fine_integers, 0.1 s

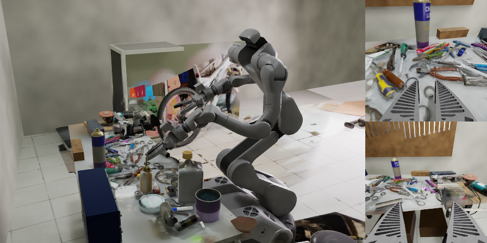R 335 -265 180, 92 -2 -38, -2 -100 0, 119. L 619 53 52, 78 -18 -60, -23 -97 0, 39. Camera 1030 1679 855, -33 -88 -34, -94 35 0
33484,-26516,17951,26056,-287,17395,11854,61900,5258,5161,27007,-3074,13510,3879

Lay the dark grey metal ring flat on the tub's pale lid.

33484,-26517,17950,26056,-287,17395,11854,61987,4755,4708,26978,-3337,13347,3902
